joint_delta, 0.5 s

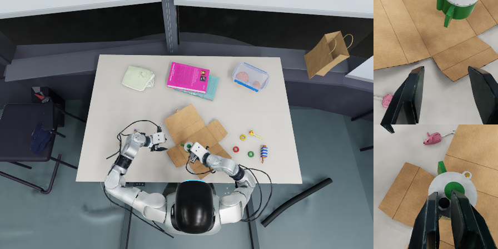R joints -40 -36 22 -38 69 70 -14, 265 9 120, 47 68 -56, 82 -58 -2, 10. L joints -58 78 -48 1 -45 20 -66, 288 132 119, 7 -70 -71, -99 -13 3, 43. Camera 57 32 1079, 33 -1 -94, 2 -100 1

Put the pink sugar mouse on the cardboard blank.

R533411427558474462579494 L513528524460432593615501
